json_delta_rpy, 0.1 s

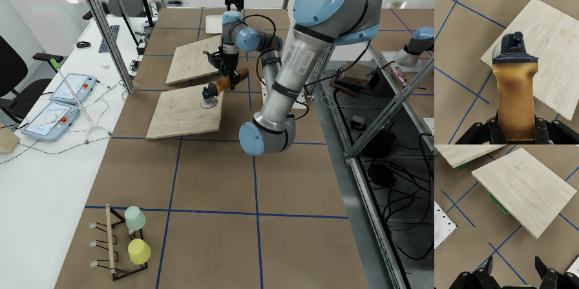R 320 -423 294, 5 17 -98, 69 -72 -9, 83. L 345 245 265, -1 11 -99, 52 -85 -10, 54. Camera 374 1121 1000, 3 -57 -82, -100 -3 -1

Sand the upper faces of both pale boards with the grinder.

{"left": {"position": {"x": 1.2, "y": 5.6, "z": -0.3}, "rotation": {"roll": -0.3, "pitch": 0.2, "yaw": -1.4}, "grip": 0.17}}
